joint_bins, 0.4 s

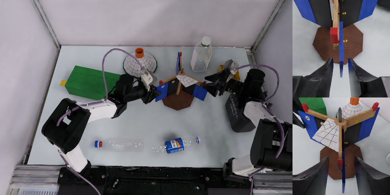R joints -10 85 43 26 -68 -15, 368 -212 204, 51 85 -10, 86 -51 0, 45. L joints -32 98 48 34 28 7, 354 -7 149, 47 -85 -23, -87 -49 0, 22. Camera -180 27 983, 51 2 -86, 2 -100 -1

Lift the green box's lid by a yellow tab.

120 124 131 105 117 113 128 144 100 101 123 139 133 62
